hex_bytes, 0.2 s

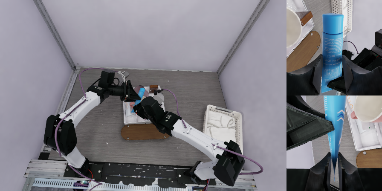R -35 726 389, -41 52 75, 66 73 -15, 10. L -27 721 442, 91 39 16, 42 -89 -20, 34. Camera 942, 0 84 54, 100 0 0

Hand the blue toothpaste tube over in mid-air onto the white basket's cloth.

7F87FA7FC800800800FFF8018167F27F17FE7FB627
